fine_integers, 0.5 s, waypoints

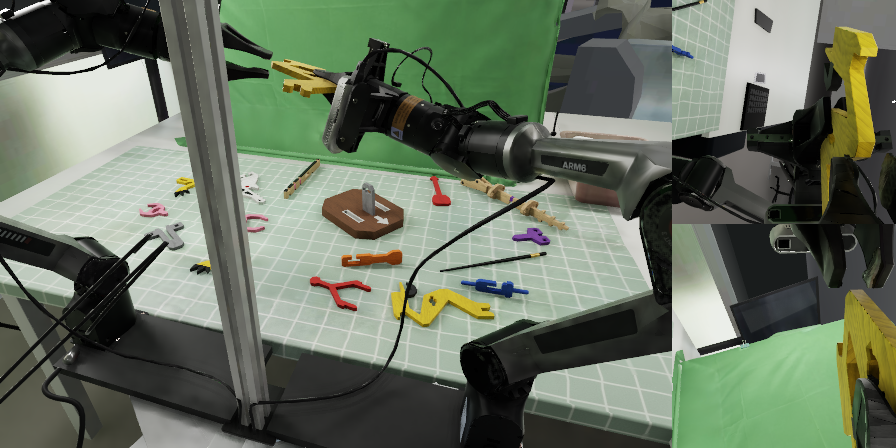R 183 -12 381, 40 90 17, 13 -24 96, 8. L 159 67 404, 36 -89 -27, 14 -23 96, 19. Camera -390 -207 531, 81 25 -54, 29 -96 0
18302,-1203,38148,6063,18394,22773,796,15902,6716,40413,18077,3869,2408,1929

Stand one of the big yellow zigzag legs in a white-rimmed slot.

32193,-1702,37069,13535,16807,19925,0,15677,6683,40564,18085,3778,2364,2067
